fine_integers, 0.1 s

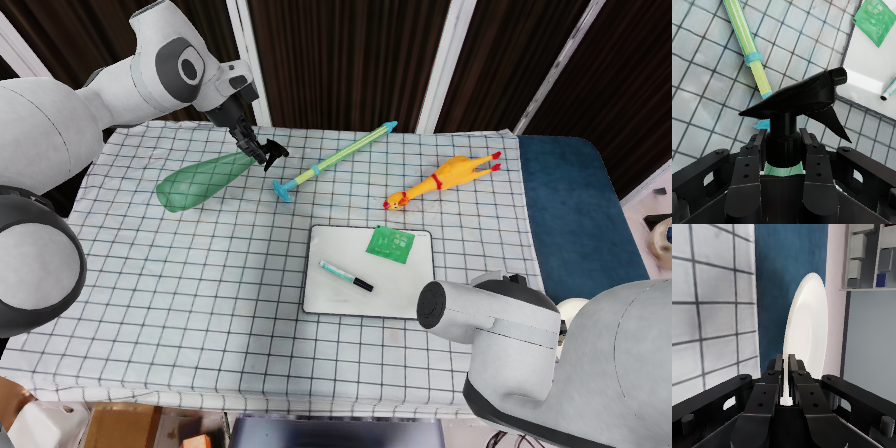R 357 -403 93, 2 -82 -57, 1 -57 82, 4. L 720 201 154, -10 -39 -92, -91 -34 24, 28. Camera 183 -8 792, 49 3 -87, 6 -100 0
35652,-40263,9314,21762,200,217,422,72044,20064,15363,22913,-15144,1942,2765

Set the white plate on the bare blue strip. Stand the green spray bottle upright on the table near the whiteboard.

36148,-49114,9362,21778,550,275,20,66874,19278,20769,19632,-14969,4302,0
